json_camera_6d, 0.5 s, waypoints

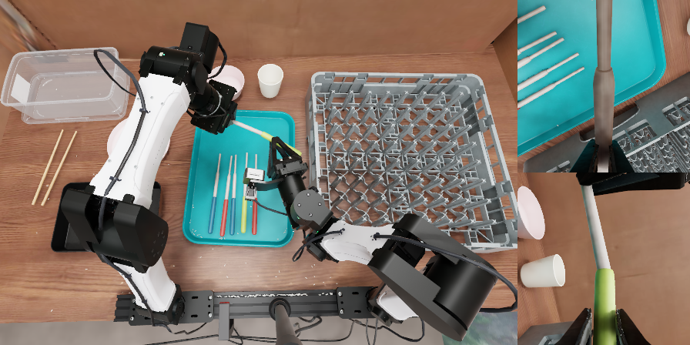R 38 -66 652, -30 -91 28, 17 -34 -92, 13. L -67 -123 664, 32 15 94, 42 -91 0, 8. Camera 793, -1 -33 -94
{"right": {"position": [0.038, -0.066, 0.652], "rotation": [-0.938, 0.228, -0.262, 0.174, -0.341, -0.924], "gripper": 0.013}, "left": {"position": [-0.067, -0.123, 0.664], "rotation": [-0.852, -0.387, 0.352, 0.415, -0.910, 0.004], "gripper": 0.008}}

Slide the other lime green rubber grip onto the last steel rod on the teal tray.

{"right": {"position": [0.039, -0.067, 0.648], "rotation": [-0.950, 0.312, -0.009, -0.078, -0.268, -0.960], "gripper": 0.000}, "left": {"position": [-0.058, -0.118, 0.663], "rotation": [-0.839, -0.404, 0.364, 0.437, -0.900, 0.009], "gripper": 0.000}}
